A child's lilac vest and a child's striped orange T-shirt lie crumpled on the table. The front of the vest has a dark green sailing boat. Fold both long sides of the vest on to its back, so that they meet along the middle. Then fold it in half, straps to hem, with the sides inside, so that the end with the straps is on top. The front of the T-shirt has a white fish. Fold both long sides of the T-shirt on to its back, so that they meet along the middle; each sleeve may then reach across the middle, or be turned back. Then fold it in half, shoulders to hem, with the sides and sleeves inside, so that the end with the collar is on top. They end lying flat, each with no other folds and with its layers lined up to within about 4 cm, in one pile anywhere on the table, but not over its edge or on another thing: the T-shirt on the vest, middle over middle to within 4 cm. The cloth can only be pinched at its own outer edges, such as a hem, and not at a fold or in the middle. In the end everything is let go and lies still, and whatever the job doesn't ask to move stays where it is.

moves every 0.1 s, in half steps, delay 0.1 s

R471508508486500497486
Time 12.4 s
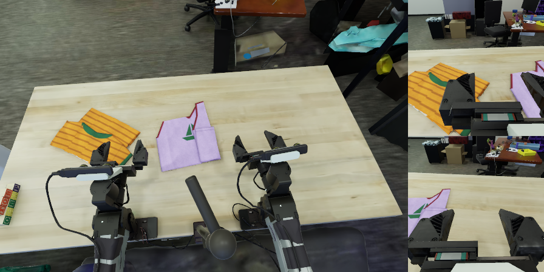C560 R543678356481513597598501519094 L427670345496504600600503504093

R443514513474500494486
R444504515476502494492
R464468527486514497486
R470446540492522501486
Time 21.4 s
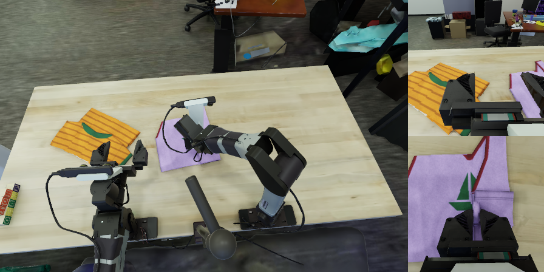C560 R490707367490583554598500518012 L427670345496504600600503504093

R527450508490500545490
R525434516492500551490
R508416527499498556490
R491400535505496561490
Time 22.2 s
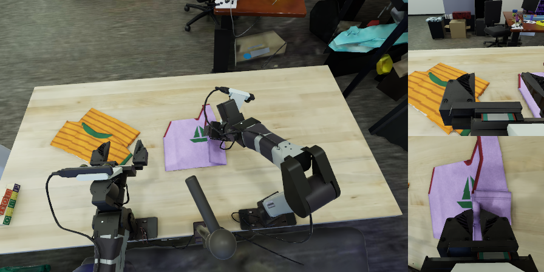C560 R504697366457581540589545504012 L427670345496504600600503504093

R536334553519500562490
R514356549524496544490
R519342554528496543490
R531332555530496543490
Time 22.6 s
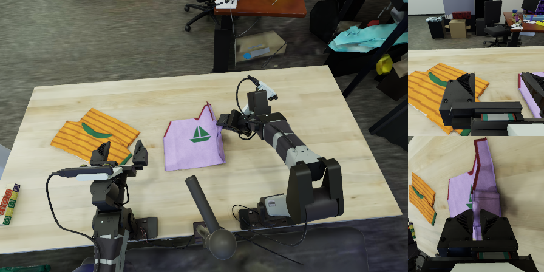C560 R513686369442570540575566494012 L427670345496504600600503504093

R528350551531498535490
R544342554531500535490
R550340548531498535490
R538358545532496529490
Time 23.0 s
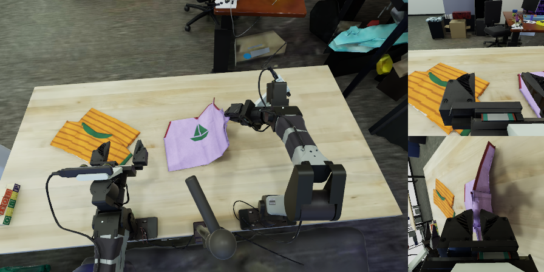C560 R520673373432559543561578490012 L427670345496504600600503504093

R554358551532500527490
R560364545528498523490
R580348549528502523490
R562372544531502513490
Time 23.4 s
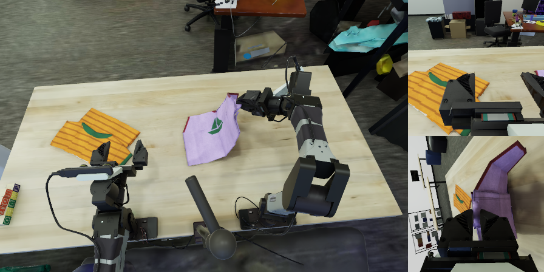C560 R531659378426548548547587486012 L427670345496504600600503504093

R559376533529500509490
R566378532527498510490
R593364542527504512490
R611362544529508513490
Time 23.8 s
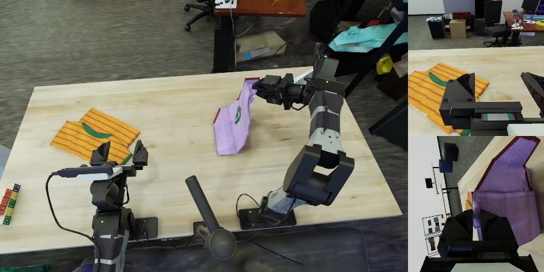C560 R543646383426540553539591485012 L427670345496504600600503504093

R599370535527508508490
R590380532528508504490
R580396527526510500490
R570410524526510496490
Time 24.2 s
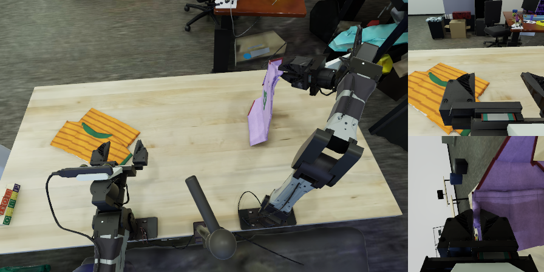C560 R562632390429534562531594484012 L427670345496504600600503504093

R560422521527508494490
R541434518525504494490
R535438517525504492490
R532438519525504492490
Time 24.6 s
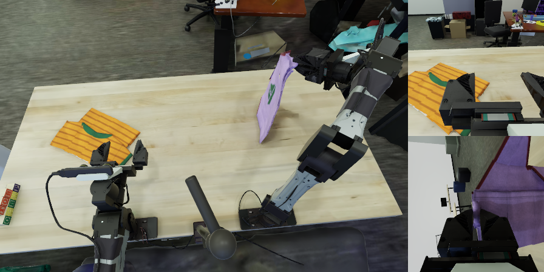C560 R571627392433532567529594484012 L427670345496504600600503504093

R536436519525504490490
R536436519527504488490
R531440517525504488490
R525444514525502488490
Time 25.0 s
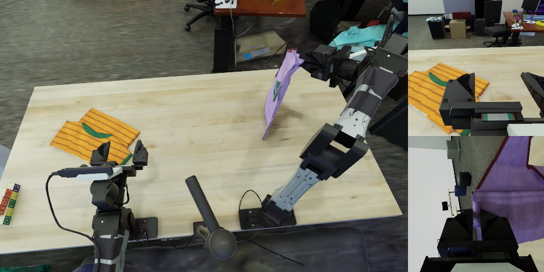C560 R576625393436531570528595483012 L427670345496504600600503504093

R525442516525502488490
R525444516527502486490
R525444516525502486490
R523446516527500486490
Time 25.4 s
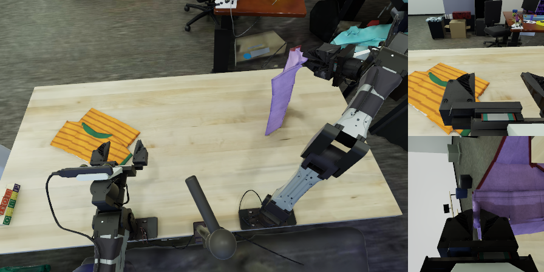C560 R578624394437531571526595482012 L427670345496504600600503504093

R519446516527500484490
R513450513525498484490
R511450513527498484490
R511450513527498484490
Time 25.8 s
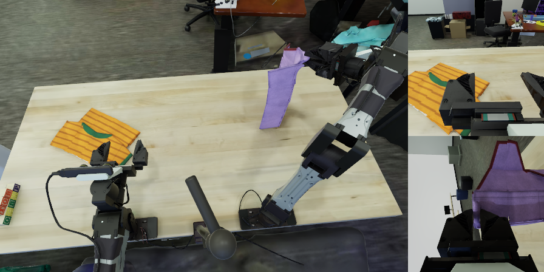C560 R579623394438531572526595482012 L427670345496504600600503504093

R509452511527498484490
R509454509525498486490
R505460506521498486490
R504468504517498489490
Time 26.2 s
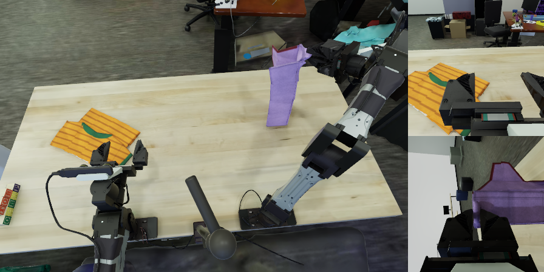C560 R580621395438528573528595487012 L427670345496504600600503504093

R502482504511498493490
R500494502504500496490
hold
hold
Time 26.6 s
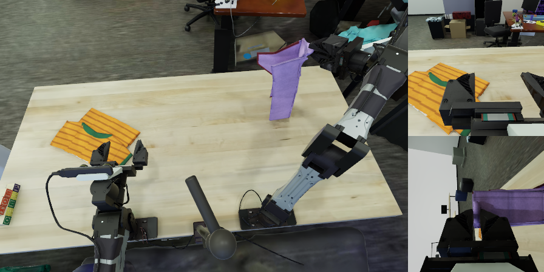C560 R581617396439526575532595493012 L427670345496504600600503504093

hold
hold
hold
hold
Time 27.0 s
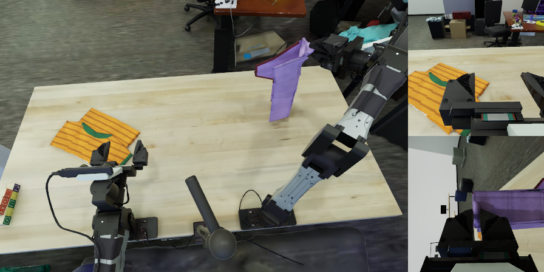C560 R581617396439526575532594494012 L427670345496504600600503504093

hold
hold
R500504500
R502504500
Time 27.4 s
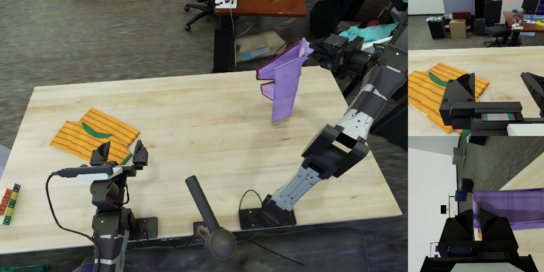C560 R580617396439526575532594494012 L427670345496504600600503504093

R502504500
R502504500
R502504500
R502504500
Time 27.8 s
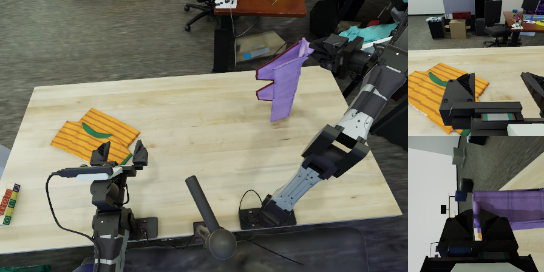C560 R580617396439526575532594494012 L427670345496504600600503504093

R502504500
hold
hold
hold
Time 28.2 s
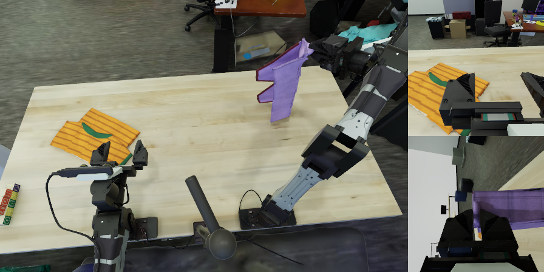C560 R580617396439526575532595493012 L427670345496504600600503504093

hold
hold
hold
hold
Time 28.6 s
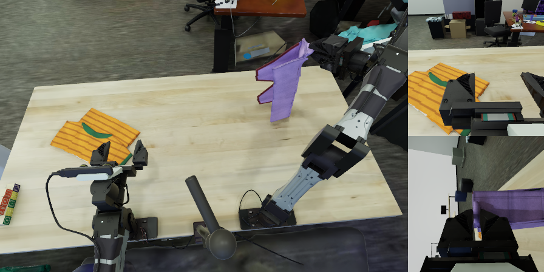C560 R580617396439526575532595493012 L427670345496504600600503504093

hold
hold
hold
hold
hold
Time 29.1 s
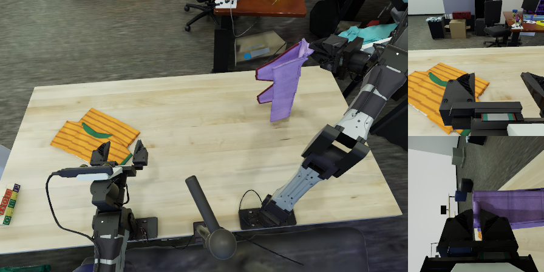C560 R580617396439526575532594493012 L427670345496504600600503504093

hold
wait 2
R493526509500494500490
R484550517500488500490
R467558533500486500490
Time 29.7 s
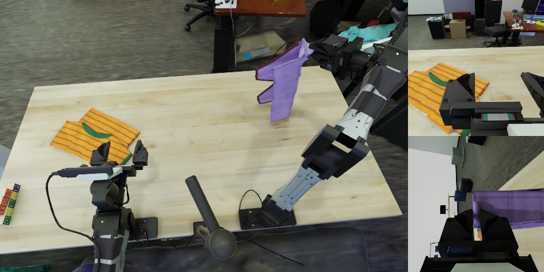C560 R580617396439526575533594493012 L427670345496504600600503504093

R454556548498486502490
R439542559502486502490
R438528563502490500490
R464520547
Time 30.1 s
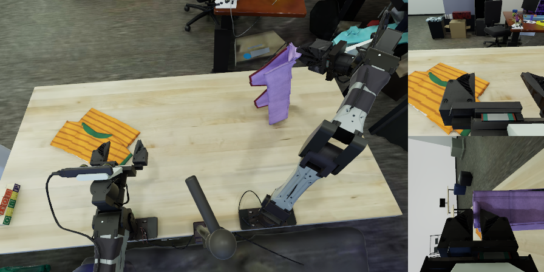C560 R574625400434527570533594495012 L427670345496504600600503504093

R470512544502498500490
R472514542
R470522544498498502490
R473522534
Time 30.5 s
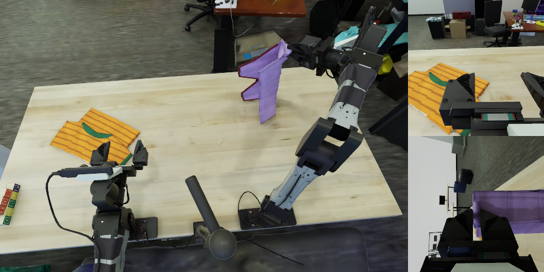C560 R568626407432526568534594497012 L427670345496504600600503504093

R479518530
R485518529
R483518529500500500490
R480520526
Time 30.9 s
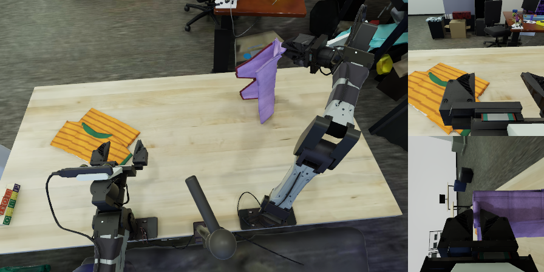C560 R564627410431526568534594498012 L427670345496504600600503504093

R482524527
R484526525496498502490
R486526525
R486524523
